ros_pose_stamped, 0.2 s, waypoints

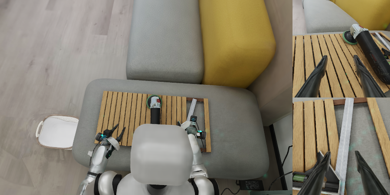R 340 -202 94, 76 -15 -63, -17 -98 4, 36. L 278 169 154, 89 -43 -15, -40 -89 21, 41. Camera -22 45 1125, 44 0 -90, 4 -100 2
right_pose: {position: {x: 0.3403, y: -0.2022, z: 0.0943}, orientation: {x: 0.901, y: -0.070, z: 0.425, w: 0.053}}
right_gripper: {position: 0.0365}
left_pose: {position: {x: 0.2779, y: 0.1691, z: 0.1541}, orientation: {x: 0.754, y: -0.091, z: 0.616, w: 0.211}}
left_gripper: {position: 0.0412}

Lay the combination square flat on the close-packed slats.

right_pose: {position: {x: 0.3406, y: -0.2046, z: 0.0642}, orientation: {x: 0.907, y: -0.116, z: 0.401, w: 0.056}}
right_gripper: {position: 0.0370}
